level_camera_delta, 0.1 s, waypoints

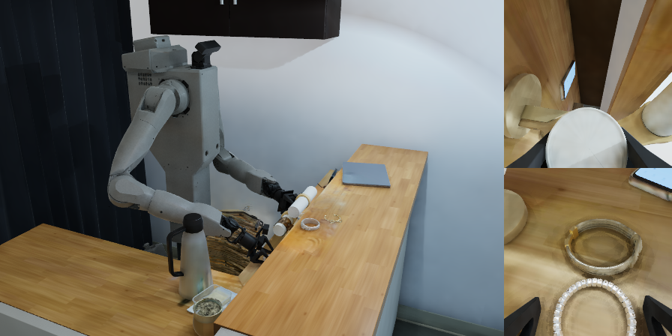R 77 945 1548, 82 55 -13, -15 0 -99, 83. L 195 844 1769, 49 13 -86, 15 -99 -7, 49. Base. Head 0 40. Camera 960, 0 34 94, 100 0 0

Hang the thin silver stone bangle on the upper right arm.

R499500500500501500472 L500500500500500500496 B500500500
